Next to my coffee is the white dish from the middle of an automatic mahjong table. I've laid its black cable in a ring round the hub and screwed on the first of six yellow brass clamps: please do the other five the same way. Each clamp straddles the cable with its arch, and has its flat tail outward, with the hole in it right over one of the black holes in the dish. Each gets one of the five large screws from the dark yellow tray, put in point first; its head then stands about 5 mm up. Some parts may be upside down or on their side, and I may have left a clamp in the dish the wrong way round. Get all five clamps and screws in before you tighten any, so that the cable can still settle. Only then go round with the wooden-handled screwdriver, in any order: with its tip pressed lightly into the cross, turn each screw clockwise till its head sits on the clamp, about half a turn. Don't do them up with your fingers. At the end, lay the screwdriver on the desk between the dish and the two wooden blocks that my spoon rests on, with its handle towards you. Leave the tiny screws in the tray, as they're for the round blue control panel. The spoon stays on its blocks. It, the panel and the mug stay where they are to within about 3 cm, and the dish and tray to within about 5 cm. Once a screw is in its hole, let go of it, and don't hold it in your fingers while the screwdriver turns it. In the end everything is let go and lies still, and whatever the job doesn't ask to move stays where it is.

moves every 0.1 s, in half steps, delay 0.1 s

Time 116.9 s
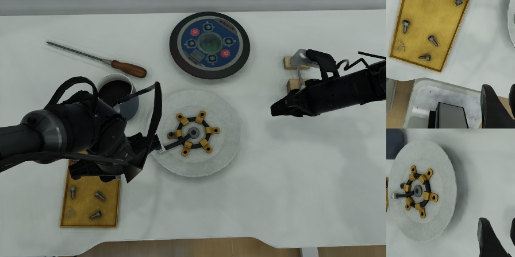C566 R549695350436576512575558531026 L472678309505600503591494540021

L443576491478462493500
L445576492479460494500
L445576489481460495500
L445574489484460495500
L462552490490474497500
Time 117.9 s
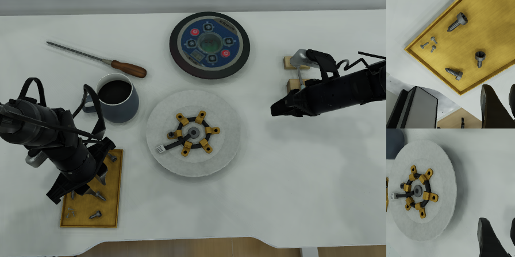C566 R549695350436576512575558531026 L457700308514599490565499576021

L489534491
L492532491
L493530492
L495526493
L494526495
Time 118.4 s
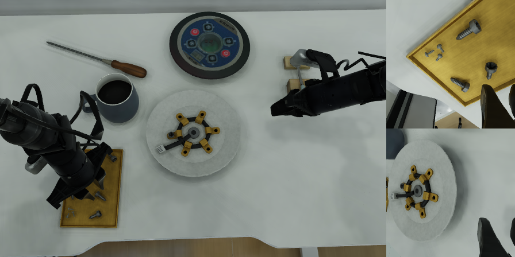C566 R549695350436576512575558531026 L455705307514598488563500578021

L495524496
L495522496
L495516496
L495510496
L495508496
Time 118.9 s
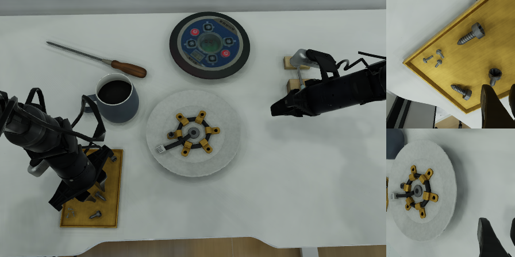C566 R549695350436576512575559531026 L455708307514598489563500578021

L495508496
L495506496
L497504498
hold
hold
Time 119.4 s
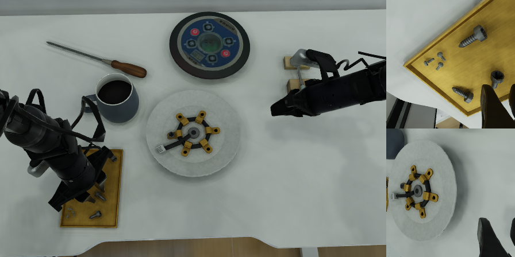C566 R549695350436576512575559531026 L455709307514598488563500577021

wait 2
L496508505500494500500
L495514509500490500500
L496516512500490500500
L499514514501492498500
L499514514501494498500
L498512512
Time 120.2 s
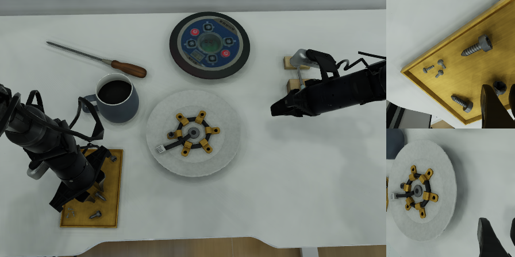C566 R549695350436576512575559531026 L454712308514598489559501581021

L499514507
L501514506
L501510506
L501504506
L501502506
